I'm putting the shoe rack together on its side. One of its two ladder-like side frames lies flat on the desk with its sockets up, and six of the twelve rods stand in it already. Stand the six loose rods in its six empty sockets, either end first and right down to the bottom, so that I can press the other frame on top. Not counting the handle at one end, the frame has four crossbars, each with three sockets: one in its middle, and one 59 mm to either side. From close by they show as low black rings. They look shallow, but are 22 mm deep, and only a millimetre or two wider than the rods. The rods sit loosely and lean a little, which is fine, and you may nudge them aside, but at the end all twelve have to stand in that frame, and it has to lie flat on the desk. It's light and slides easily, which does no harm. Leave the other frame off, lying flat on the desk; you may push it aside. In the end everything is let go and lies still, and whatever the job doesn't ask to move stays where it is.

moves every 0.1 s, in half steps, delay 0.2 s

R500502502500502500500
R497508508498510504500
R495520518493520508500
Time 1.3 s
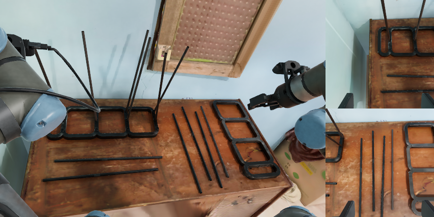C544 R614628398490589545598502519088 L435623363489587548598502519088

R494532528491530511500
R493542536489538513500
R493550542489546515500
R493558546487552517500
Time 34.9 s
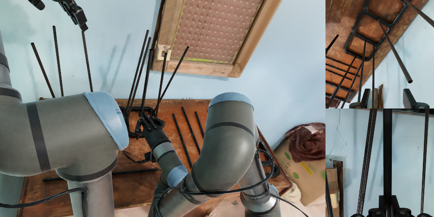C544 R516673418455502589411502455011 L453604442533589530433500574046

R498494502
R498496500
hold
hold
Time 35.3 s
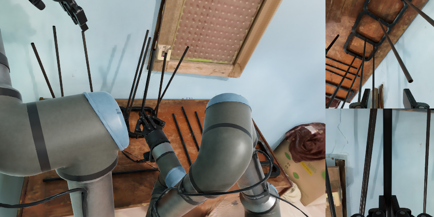C544 R516672418456501590410500456011 L454603442533589530433500574046

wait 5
L539494489
L631478462500502502500
L737464417500506500500
L790458375500506500500
L691476408
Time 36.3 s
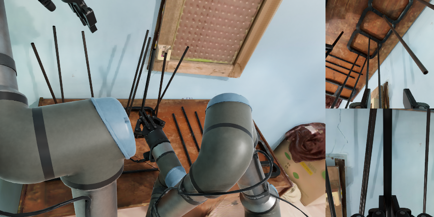C544 R516672418456501590410500456011 L474600436533590530434499575046

L655482407500502498500
L603492429
L589494438
L519500485
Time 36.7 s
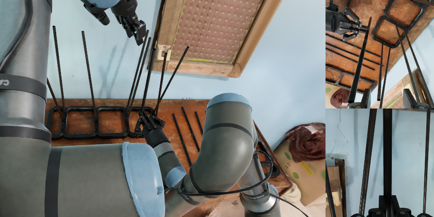C544 R516672418456501590410500456011 L509595417535589529436500577046

hold
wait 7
L511526509
L532576522
L542598523
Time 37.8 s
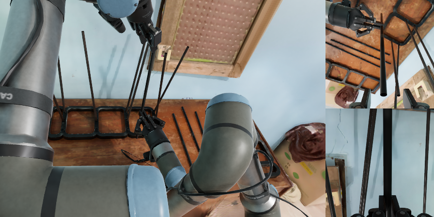C544 R516672418456501590410500456011 L511596415535589529436500576046

L529566514
L510520503
hold
hold
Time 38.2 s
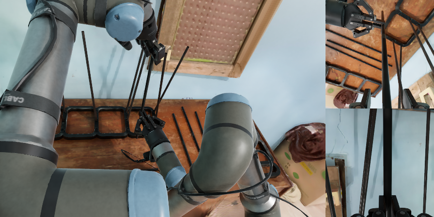C544 R516672418456501590410500456011 L516608418535589529436500576046

hold
L502498498500502500460
L500500498500502500460
L500500500500502500460
L500500502500500500470
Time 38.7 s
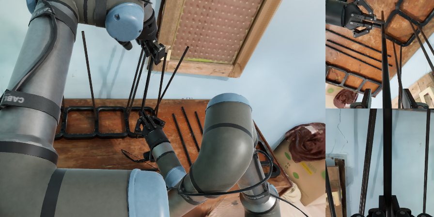C544 R516672418456501590410500456011 L517608418535589529436500577029

L500500500500500500485
L500500500500500500488
L500500500500500500488
L500500500500500500488
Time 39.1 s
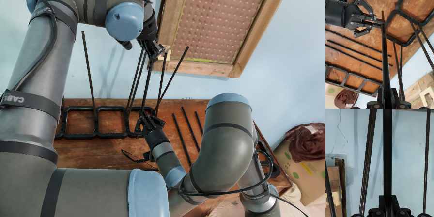C544 R516672418456501590410500456011 L517608418535589529436500577012

R500500500502500502540
R500500500502500502540
R500500500502500500540
R500502500500500498540
R500502500500500500531
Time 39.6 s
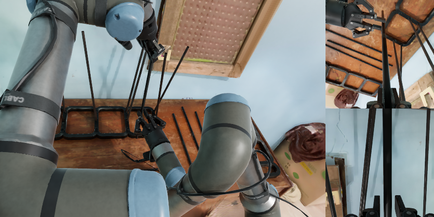C544 R516672418456500590410500456036 L517608418535589529436500577012

R500500500500500502518
R500500500500500500506
hold
hold
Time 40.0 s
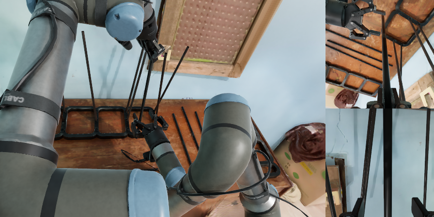C544 R516672418456500590410500456066 L517608418535589529436500577012

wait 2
L491498511
L465496544500504500490
L425494587500508502490
L385496622500512502490
